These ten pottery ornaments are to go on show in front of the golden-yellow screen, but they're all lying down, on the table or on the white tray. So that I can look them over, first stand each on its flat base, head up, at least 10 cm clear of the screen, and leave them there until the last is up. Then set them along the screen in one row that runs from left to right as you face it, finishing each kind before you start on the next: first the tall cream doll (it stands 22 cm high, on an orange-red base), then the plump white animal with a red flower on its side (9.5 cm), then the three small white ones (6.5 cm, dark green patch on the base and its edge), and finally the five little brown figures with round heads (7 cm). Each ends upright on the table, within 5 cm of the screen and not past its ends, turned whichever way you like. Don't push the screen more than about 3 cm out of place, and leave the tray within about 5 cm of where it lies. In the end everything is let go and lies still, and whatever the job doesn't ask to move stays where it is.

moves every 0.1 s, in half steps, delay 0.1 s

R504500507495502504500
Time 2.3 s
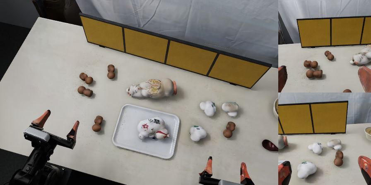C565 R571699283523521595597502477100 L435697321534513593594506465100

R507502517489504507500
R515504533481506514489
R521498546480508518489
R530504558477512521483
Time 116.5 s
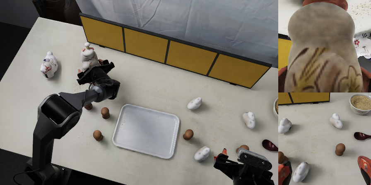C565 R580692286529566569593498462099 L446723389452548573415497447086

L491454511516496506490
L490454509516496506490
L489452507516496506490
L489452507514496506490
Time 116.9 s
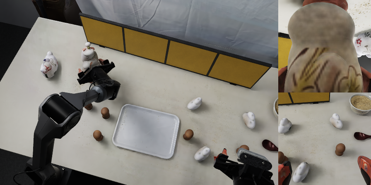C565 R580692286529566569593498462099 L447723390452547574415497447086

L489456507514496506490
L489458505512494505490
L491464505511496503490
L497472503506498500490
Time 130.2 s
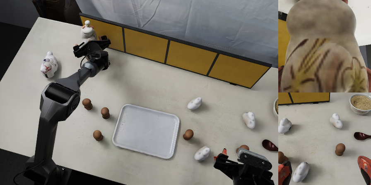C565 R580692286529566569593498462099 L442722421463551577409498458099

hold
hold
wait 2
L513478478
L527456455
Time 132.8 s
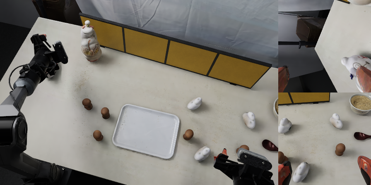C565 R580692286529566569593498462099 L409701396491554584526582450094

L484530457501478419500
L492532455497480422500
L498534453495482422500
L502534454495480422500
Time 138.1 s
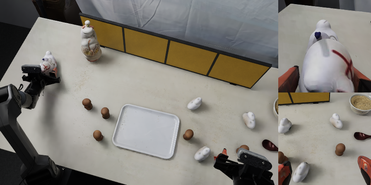C565 R580692286529566569593498462099 L395738396507544590600499493065

L527342464511506501500
L538344442510506499500
L554358423509504502500
L564368414511504501500
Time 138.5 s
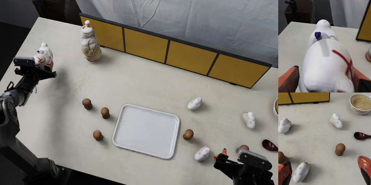C565 R580692286529566569593498462099 L399715390509541591600500490065

L588382435515504502500
L611394457521506502500
L620420484521508501500
L614442500518506499500
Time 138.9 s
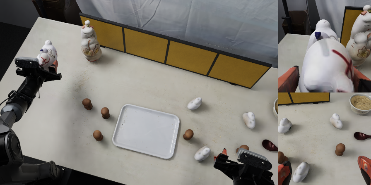C565 R580692286529566569593498462099 L413698380510536593599503488065

L606466510512504497500
L605482513508504498500
L612498517501506498500
L620510523499508498500
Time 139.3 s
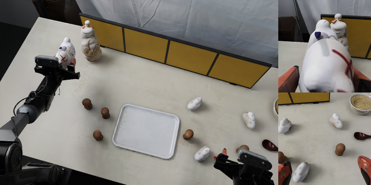C565 R580692286529566569593498462099 L431696381514534593599503484065

L629528533495508497500
L631540541493508498500
L622552558498506499500
L611560571501504498500
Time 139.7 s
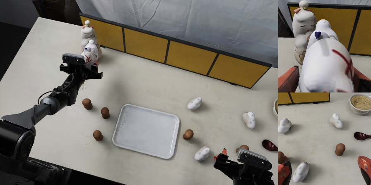C565 R580692286529566569593498462099 L453706385520542589597502477065

L594568578505502496500
L584574581507500496500
L568570568509500495500
L559566556511500495500
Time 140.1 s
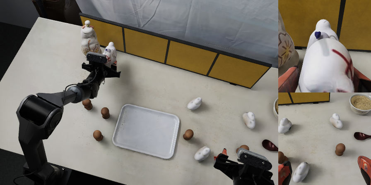C565 R580692286529566569593498462099 L468723396522546586597502474065

L537546538513498494500
L523528525513498494500
L512498515513498494500
L510476514515500494500
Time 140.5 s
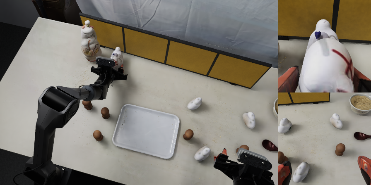C565 R580692286529566569593498462099 L473738400521547585597501475065

L512462513515502496500
L512460513514502496500
L509464512514500496500
L509464512512500497500
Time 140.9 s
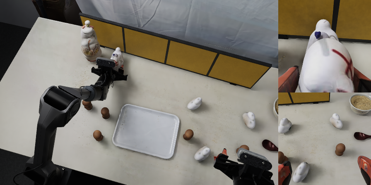C565 R580692286529566569593498462099 L473738401522546586597501475065

L507468511512500497500
L506476507508500498500
L503482503
L502490501
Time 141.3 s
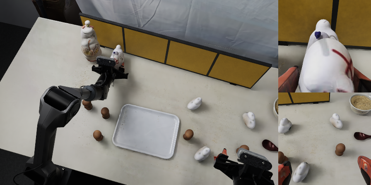C565 R580692286529566569593498462099 L474735402522542588597501475065

L500494500
hold
hold
hold
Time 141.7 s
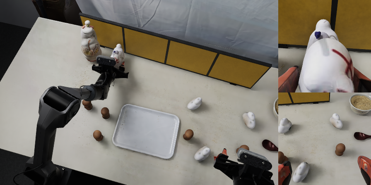C565 R580692286529566569593498462099 L474734402522541588597501475065

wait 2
L498514501
L500528500
L500534500
L499540498
L501534498
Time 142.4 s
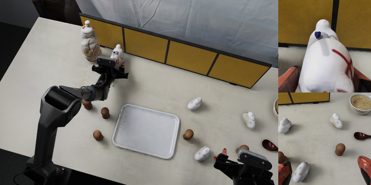C565 R580692286529566569593498462099 L474736402522541589597501476065

L501528498
L502520499
L502516499
L502514499498502501532
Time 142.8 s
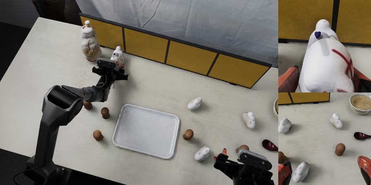C565 R580692286529566569593498462099 L474739402522541589597501476065

L502512499498502501532
L501514498496502501521
L498524492492500502500
L498524492492500502500
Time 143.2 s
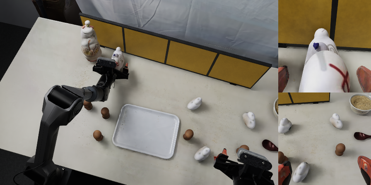C565 R580692286529566569593498463099 L475737403523538590597501475096

L498524492492500502500
L498522492494500502500
L496518495
L497510497
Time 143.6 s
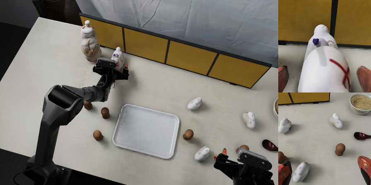C565 R580692286529566569593498463099 L474739403522540589597501475096

L499506496
L499504496
hold
hold
hold
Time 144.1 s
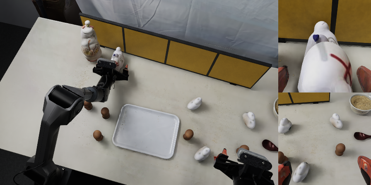C565 R580692286529566569593498463099 L474740402522541589597501475096

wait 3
L498468494
L495438489
L496394476
L497362468500502500500
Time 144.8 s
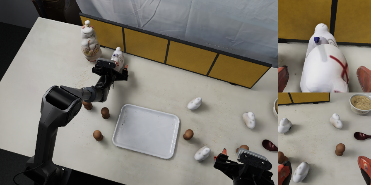C565 R580692286529566569593498463099 L474738401523542588597501475096

L531358461496510499500
L563366458489518499500
L606400457486528495494
L637420456485538492494
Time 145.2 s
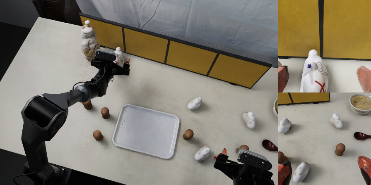C565 R580692286529566569593498463099 L480714395528544585595500469095

L652444448485542490488
L653458440485544492488
L653470429484544496488
L649484422484542500488
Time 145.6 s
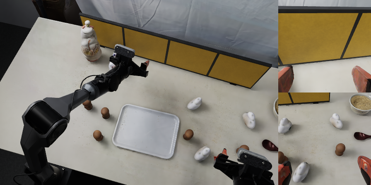C565 R580692286529566569593498463099 L503706386548548573585492449079

L642500414483540505488
L638508406482538509489
L628516399482532517492
L622522394484528523500
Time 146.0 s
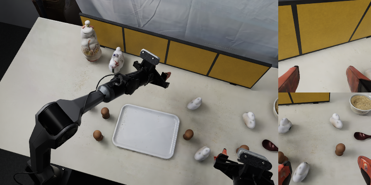C565 R580692286529566569593498463099 L524706374561555557573488433064

L609534391489520528500
L601544392494514531500
L579560408501506525500
L561570427504502522500
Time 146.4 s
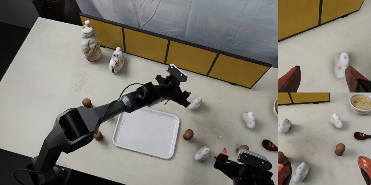C565 R580692286529566569593498463099 L546714353559569543564493423061

L539562454506500513500
L526550472504498507500
L514520490
L508500500
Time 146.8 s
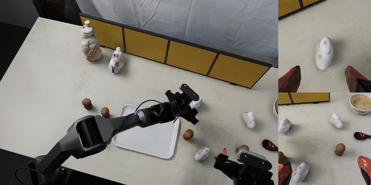C565 R580692286529566569593498463099 L552726344553573543563501422061

L505488505
L505486505
L505486505
L505486505
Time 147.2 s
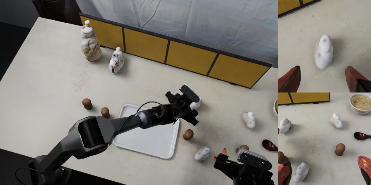C565 R580692286529566569593498463099 L552727343552573544564501423061

L505488505
L503490503
L501494502
hold
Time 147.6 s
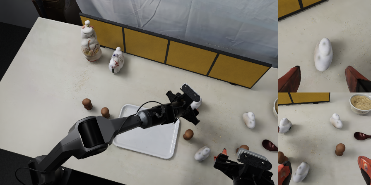C565 R580692286529566569593498463099 L553725344553573544563501423061

hold
L511524511
L523552525
L532568533
L533576539499498502500
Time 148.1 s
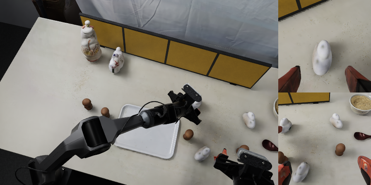C565 R580692286529566569593498463099 L556729345553572544563501423061

L529564538
L528550534
L518540526
L512534522
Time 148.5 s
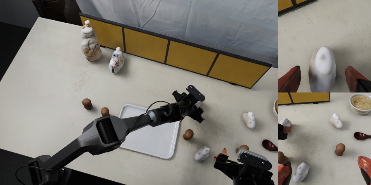C565 R580692286529566569593498463099 L562739351553572545563501423061

L504524514497498503495
L498516509497498503495
L493510506497498503490
L493508506499498502490
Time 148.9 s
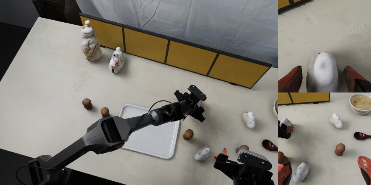C565 R580692286529566569593498463099 L564741352553572545563501423055

L493508506499498502490
L493508506498498501490
L493508504498498501490
L495506504498498501490
